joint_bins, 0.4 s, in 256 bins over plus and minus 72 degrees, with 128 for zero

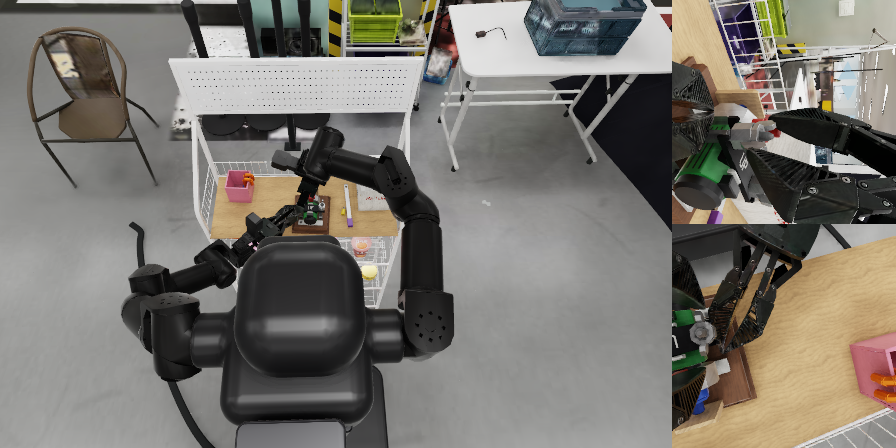R joints -94 -7 110 -66 -75 54 27, 541 29 134, 10 26 -96, 95 -30 2, 51. L joints -35 39 -83 -75 52 -29 3, 553 49 75, 74 -66 -13, -67 -74 0, 0. Camera -196 -49 1268, 50 -3 -87, -3 -100 2

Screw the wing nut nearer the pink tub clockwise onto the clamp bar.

127 128 136 129 154 104 157 140 128 128 128 128 128 128 128 0
